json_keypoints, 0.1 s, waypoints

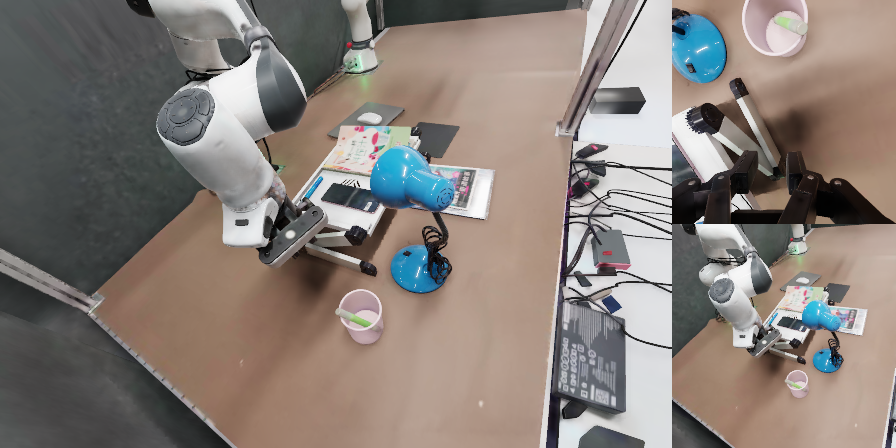R 496 -306 185, -8 22 -97, -41 -89 -17, 30. Camera 826 -547 642, -46 51 -73, 86 47 -21
{"arm": {"points": [505.2, -332.7, 301.5, 506.0, -283.5, 189.2, 485.2, -328.5, 180.6]}}

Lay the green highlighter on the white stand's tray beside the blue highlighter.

{"arm": {"points": [541.3, -344.8, 298.2, 533.6, -302.8, 183.3, 523.7, -351.4, 177.1]}}
